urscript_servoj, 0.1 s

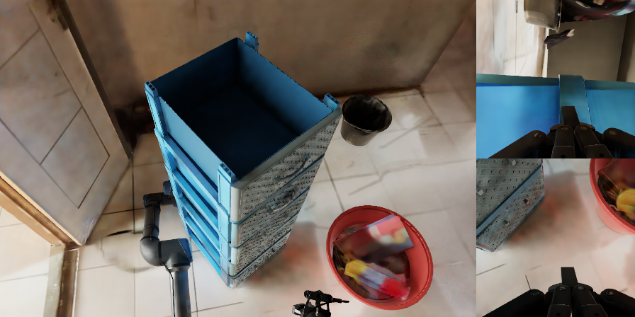R joints -1 -53 -79 -140 62 87, 258 -239 575, 47 -4 -88, 0 -100 4, 0. L joints -71 -168 -35 13 4 -86, 900 223 217, 40 -92 -1, 8 3 100, 0. Camera 3 4 1845, 54 8 -84, 19 -98 3
servoj([-0.0256, -0.9186, -1.3792, -2.4362, 1.0829, 1.5215]) # right
rq_move(254) # right
servoj([-1.2331, -2.9290, -0.6077, 0.2201, 0.0783, -1.4984]) # left
rq_move(255) # left

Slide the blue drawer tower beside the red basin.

rq_move(255) # right
servoj([-1.2462, -2.8991, -0.6611, 0.2377, 0.0661, -1.4902]) # left
